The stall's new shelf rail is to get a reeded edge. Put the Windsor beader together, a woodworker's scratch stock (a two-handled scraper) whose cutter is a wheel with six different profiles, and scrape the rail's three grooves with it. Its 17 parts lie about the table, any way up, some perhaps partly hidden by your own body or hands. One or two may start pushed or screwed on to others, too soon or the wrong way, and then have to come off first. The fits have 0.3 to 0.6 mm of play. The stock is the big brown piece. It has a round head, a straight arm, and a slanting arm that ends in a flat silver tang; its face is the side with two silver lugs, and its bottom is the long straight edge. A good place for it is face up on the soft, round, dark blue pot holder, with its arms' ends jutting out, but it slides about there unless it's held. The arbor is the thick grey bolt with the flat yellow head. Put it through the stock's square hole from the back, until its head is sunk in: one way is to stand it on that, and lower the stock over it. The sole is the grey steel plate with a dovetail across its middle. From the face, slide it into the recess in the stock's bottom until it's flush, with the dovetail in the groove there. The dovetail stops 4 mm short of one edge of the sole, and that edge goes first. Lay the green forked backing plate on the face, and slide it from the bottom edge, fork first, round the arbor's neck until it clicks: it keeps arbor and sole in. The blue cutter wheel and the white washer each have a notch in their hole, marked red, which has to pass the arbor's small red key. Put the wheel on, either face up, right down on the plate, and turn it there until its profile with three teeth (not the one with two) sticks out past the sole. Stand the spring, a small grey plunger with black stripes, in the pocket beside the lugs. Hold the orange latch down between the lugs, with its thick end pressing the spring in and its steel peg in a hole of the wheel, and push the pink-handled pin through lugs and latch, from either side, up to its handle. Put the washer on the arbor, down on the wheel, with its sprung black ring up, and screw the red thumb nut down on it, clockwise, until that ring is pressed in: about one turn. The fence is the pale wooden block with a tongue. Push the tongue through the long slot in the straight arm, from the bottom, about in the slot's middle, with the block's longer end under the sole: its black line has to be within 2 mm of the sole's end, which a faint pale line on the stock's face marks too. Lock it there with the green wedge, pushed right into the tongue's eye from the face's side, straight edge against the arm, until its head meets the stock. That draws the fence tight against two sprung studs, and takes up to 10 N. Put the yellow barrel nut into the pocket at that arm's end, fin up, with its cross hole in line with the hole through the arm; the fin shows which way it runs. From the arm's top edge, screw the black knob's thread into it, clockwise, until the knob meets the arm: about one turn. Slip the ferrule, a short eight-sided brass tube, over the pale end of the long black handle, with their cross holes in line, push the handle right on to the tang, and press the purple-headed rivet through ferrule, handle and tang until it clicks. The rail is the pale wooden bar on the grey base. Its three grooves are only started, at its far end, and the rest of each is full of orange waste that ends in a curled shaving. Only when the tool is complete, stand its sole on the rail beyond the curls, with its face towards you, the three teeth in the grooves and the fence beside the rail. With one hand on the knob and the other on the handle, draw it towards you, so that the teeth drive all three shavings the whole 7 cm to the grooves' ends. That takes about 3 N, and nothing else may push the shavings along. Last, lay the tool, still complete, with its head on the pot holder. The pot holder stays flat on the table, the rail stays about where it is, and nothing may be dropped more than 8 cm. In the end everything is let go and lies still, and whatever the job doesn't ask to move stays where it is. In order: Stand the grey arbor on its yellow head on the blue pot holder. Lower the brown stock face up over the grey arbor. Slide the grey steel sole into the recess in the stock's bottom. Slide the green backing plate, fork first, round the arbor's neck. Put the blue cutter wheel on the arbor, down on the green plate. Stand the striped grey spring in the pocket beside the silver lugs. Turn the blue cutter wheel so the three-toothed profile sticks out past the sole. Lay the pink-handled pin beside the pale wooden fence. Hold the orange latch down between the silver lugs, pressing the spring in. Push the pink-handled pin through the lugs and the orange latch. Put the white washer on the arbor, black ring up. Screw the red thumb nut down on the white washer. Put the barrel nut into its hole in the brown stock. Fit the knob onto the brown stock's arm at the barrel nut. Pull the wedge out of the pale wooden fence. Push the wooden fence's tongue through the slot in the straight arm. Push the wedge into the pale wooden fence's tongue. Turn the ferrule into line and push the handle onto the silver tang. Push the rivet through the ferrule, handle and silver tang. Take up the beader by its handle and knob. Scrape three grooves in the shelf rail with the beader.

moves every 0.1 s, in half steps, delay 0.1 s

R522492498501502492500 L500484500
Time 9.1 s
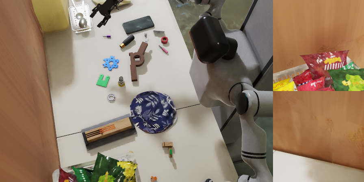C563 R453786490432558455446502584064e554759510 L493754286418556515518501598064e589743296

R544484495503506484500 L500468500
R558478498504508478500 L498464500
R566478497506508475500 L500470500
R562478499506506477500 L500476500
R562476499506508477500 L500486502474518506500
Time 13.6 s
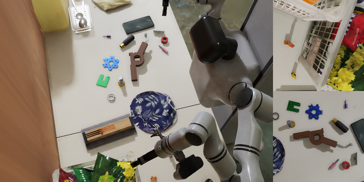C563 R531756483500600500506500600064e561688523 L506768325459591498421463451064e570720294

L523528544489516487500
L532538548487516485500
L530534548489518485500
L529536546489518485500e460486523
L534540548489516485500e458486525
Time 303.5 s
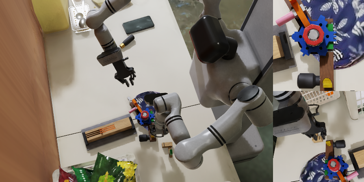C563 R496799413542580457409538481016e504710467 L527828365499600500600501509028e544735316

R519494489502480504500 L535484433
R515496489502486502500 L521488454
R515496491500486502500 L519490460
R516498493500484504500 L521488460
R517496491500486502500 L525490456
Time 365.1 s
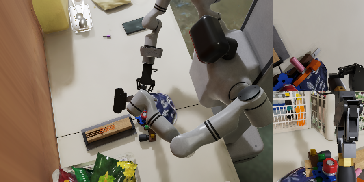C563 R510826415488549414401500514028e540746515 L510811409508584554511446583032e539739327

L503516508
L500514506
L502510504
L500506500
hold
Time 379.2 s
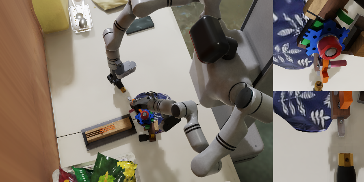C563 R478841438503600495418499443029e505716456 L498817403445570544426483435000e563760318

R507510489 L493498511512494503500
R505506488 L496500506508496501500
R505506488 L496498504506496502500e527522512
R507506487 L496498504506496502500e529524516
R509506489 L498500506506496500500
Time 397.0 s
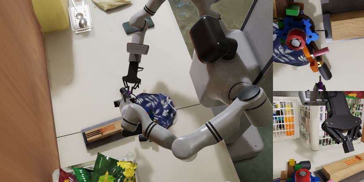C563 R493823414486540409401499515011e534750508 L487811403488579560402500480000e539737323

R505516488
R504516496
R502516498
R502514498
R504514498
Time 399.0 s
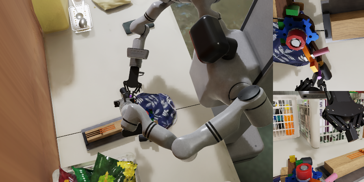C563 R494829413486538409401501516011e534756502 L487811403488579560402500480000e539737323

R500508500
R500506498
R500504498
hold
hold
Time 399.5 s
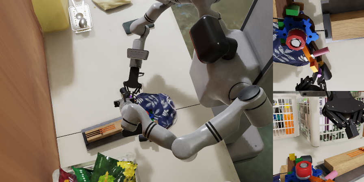C563 R494831413486538409401501516011e534757501 L487811403488579560402500480000e539737323

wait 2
R500506500
R500512500
R500514500
R500514500
R500510500
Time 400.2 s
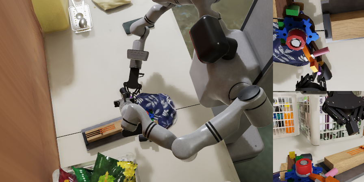C563 R494833413486538409401501516011e534758499 L487811403488579560402500480000e539737323

R500504500
hold
hold
R500500500500500500514
R500500500500500500507
R500500500502500500505
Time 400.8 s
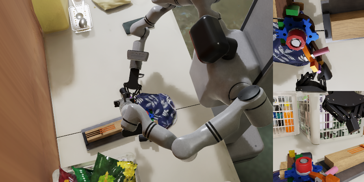C563 R494834413486538409401501516019e534759498 L487811403488579560402500480000e539737323

hold
R498500504
hold
hold
hold
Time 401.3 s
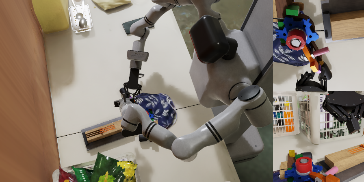C563 R494834413486539409401501516018e534758499 L487811403488579560402500480000e540736323

hold
hold
R504492522 L511488487498500498500
R507484542 L520474472496500498500
R503486540508502497500 L525462458492500499500
R502488524516502495500 L528456450490498499500
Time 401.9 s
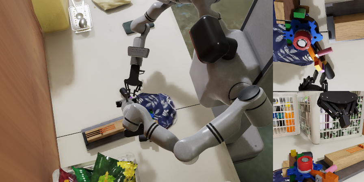C563 R496832418486541410401502516018e534754503 L491806399490580558402502481000e541732319

R499488518516502497500 L527458454490500501500
R495494512520500497482 L527458452490500501500
R496496500526500494482 L529454452490500499500
R492492495526500496492 L527456452492500499500
R492494497526502498500 L529456454492500499500
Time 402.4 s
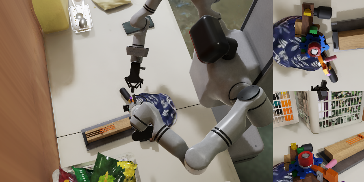C563 R496830419488558419402506518000e529741508 L499795388491585552402501481000e546722310

R492494497526502498500 L531454454490498499500
R494492494524500496500 L529456454490498499500
R490492495526500496500 L529456454492500501500
R491490491528500496500 L531454454492500499500
R489488489522500498500 L527462460492498499500
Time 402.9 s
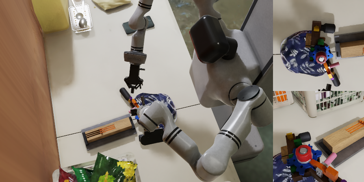C563 R496830418491576436403507522000e516725500 L507783377492589545402501481000e552712304

R489486487526500498500 L522468466492500501500
R495490490534502494500 L522470470494500498500
R491484481520498501500 L513482481
R494488478520496499500 L504494494
R503496492531502492500
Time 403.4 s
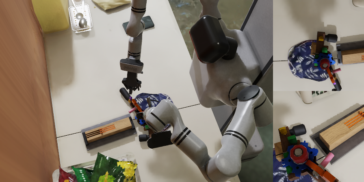C563 R495829419494589456404506527000e508708475 L511778372492591542402501480000e556707301

R496486474536498495500
R500488474536498493500
R502488474536498493500
R506490477536496493500
R509498481532496494500
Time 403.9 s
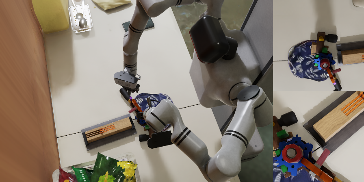C563 R493826415499599487406503533000e514697438 L511778372492591542402501480000e556707301

R511506487530496494500
R512514493518496497500
R510518495506494500500
R504518502
R500518500
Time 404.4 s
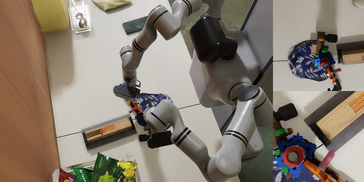C563 R494829413501600500405501532000e522702423 L511778372492591542402501480000e556707301

R502518502
R502516500
R502508500
R502504500
hold
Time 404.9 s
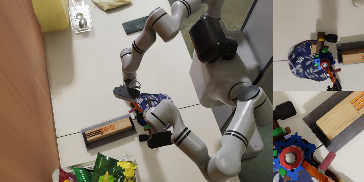C563 R494831414501600500405501531000e522705423 L511778372492591542402501480000e556707301

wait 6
R500504500
R500508500
R502512500
R502512500
R502512500
R500512500
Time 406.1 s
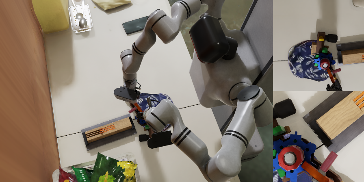C563 R494834413501600500405501531000e522707423 L511778372492591542402501480000e556707301

R500512502
R500512502
R500506502
R502504502
hold
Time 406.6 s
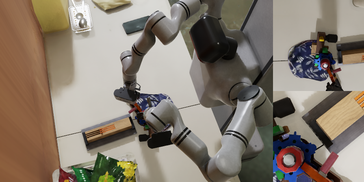C563 R494836413501600500405501531000e521708423 L511778372492591542402501480000e555707301

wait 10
R500504502
R500506502
R502506502
R502506502
R502504502
R502504502
R500504502
R500506502
R502506502
R502504502
R500504502
R500504502
R502504502
R502506502
R500504502
R500484502 L498518498494506500500
R500464502 L498536498486514499500
R498448500500498500500 L496556500480520497540
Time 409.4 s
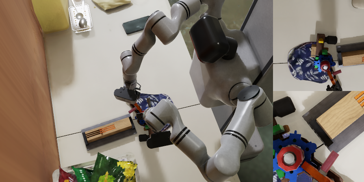C563 R495833414501600500405501531000e521706423 L511782371494593537401501484000e553708303

R494444498498494500500 L492566503476524498540
R496462498 L496544502484518497534
R494476502498484498538 L496544504484520497515
R495482508496470496538 L494562498478524496500
R492488507496480496530 L496546504486518495500
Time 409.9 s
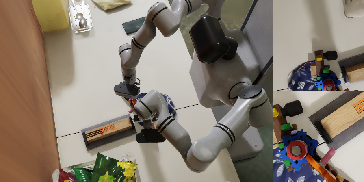C563 R494825415502600499401503517028e521699425 L510796370503598520400502502042e542712313

R493488509496482498510 L496546506486518495500
R493486509494470496500 L494562498479524491500
R493488509496480498500 L498546506485518493500
R491494509496480498500 L498546506485518493500
R493498509494468496500 L496562498479524491500
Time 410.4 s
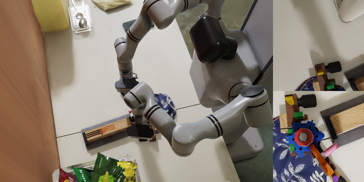C563 R492822417505600496400505496037e517697432 L508808370511599505402510517042e534719327

R493498509496480498500 L500548504485518493500
R493504509494480498500 L500546506487518491500
R493512509492468499500 L494562496481524487500
R493508511496482498500 L500544504487516491500
R493516509494480498500 L505530510491512493500
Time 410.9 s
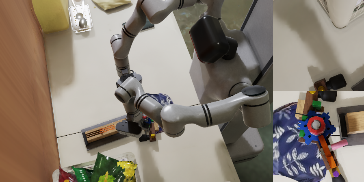C563 R490824420508599493404506473037e512700438 L508822370519598490408521532042e530726343

R491528509492468501500 L498532500489512493500
R491536517492466501500 L500524504501548490500
R491536513492466499500 L502508504515584487500
R493532513494474498500 L500500498517590487500
R499526510496482498500 L500500500519588487500
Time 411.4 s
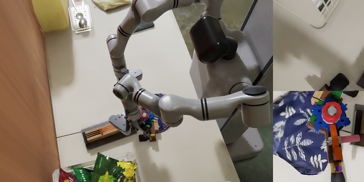C563 R488832422510599489416502446037e508707444 L508825369521597484439525575042e529730351

R502512504498490498500 L500500500519590485500
L500500498517588485500
L500512500510548493500
L498522502502510500500
L500524500
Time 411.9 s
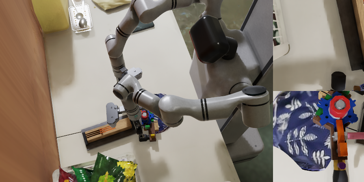C563 R488834423511599489418502442037e507710446 L507827369520597484491518598042e530731352

L500516500
L500514498
L500514498
L500516498
L500516500
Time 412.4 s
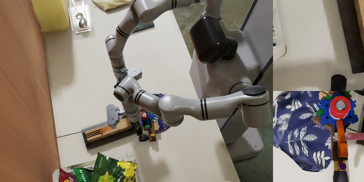C563 R488834423511599489419503442037e507710446 L508831369520597484491518598042e530733353

L500516498
L500510500
L500504498
hold
hold
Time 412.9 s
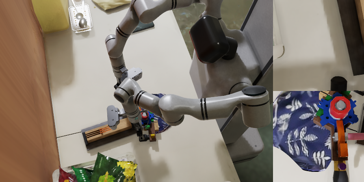C563 R488834423511599489419503442037e507711446 L508833369520597484491518598042e531735354

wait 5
R502512498 L502512498
R504524496 L504526496
R506528498500500502500 L508530495500500502500
R504524500 L508524497
R504520500 L506518498
R502512500 L502512498
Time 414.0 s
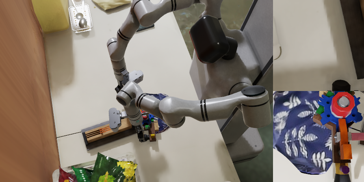C563 R489839422510599488419502442037e507714445 L509839368519597484491518598042e532738353

R502510500502502502500 L504512500
R500512500 L504514498
R502514500 L504516498502500500500
R500514500 L504514498
R502510502 L504510498
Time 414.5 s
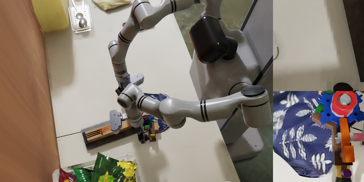C563 R489842421510599489419501442037e508716444 L509842367519597485491517598042e532739353

R500506502 L502504500
R498502504
R498502504
hold
hold
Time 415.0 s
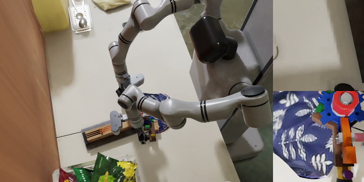C563 R489842421510599489419502442037e508717444 L510842367519597485491517598042e533740353

hold
R500500502500500500463 L500500500500500502460
R500500500500500500463 L500500500500500502460
R500500500500500500472 L500500498500500500468
R500500500500500500472 L500500498500500500468
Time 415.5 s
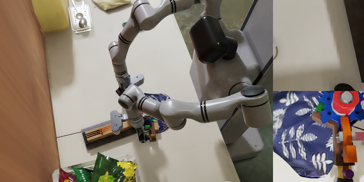C563 R489842421510599489418502442029e508717444 L510842367519597485491517598032e533740352

R500500500500500500473 L500500500500500500468
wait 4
R500490500 L504490500
R500480498500498500490 L506480502500498500490
R498480494500484500490 L526482504500484500490
R497486488498474500490 L547490509500474500490
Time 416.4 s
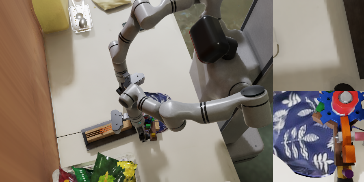C563 R489840422510599490421502438029e508716444 L512840369519597486485517597032e533739349

R503494484498470500490 L561498514500472498490
R507498481500468500490 L563500513500470498490
R509500479500468500490 L565500517500468500490
R508500477498468500490 L563500517500468500490
R510498477498466500490 L562500522500470500490
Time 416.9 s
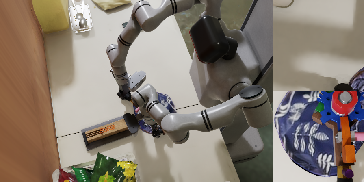C563 R491840418513599493442501418029e509717441 L528839374522597492457517589032e535740339

R512498477500466500490 L562500524500470498490
R514498475500466500490 L562500528500470498490
R516500473500466500490 L560500528500470500490
R518498475500466500490 L558500532502470500490
R520498474498468500490 L556500532502470498490
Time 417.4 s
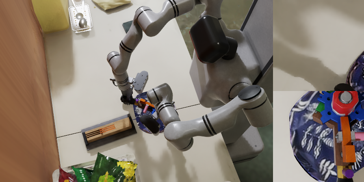C563 R494840412514599497470501405029e511719437 L543839381523597498433517572032e537744335

R513498483500482500490 L536502521502482498490
R513498485500484500490 L532502520502488500490
R513498483500482500490 L532500522500484500490
R515500483500482500490 L534498524500484498490
R509498487500488500490 L521500515500490498490
